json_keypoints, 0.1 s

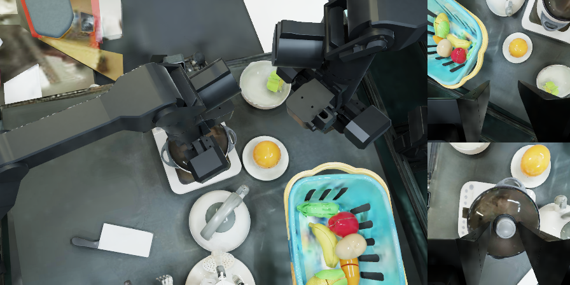R -106 9 122, -4 22 -98, 98 21 1, 38. L -57 214 198, 18 -5 -98, -91 -39 -15, 39. Camera 119 -29 781, -30 9 -95, 27 96 1
{"right": {"points": [-101.0, -16.3, 238.6, -134.1, 3.3, 121.3, -77.6, 15.6, 121.7]}, "left": {"points": [-78.1, 219.3, 315.7, -83.8, 202.2, 193.5, -29.9, 225.0, 202.1]}}

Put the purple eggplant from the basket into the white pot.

{"right": {"points": [-100.4, -19.0, 247.3, -134.0, 0.6, 130.0, -76.6, 13.1, 130.4]}, "left": {"points": [-78.1, 219.1, 315.6, -83.6, 202.0, 193.3, -30.0, 224.7, 202.0]}}
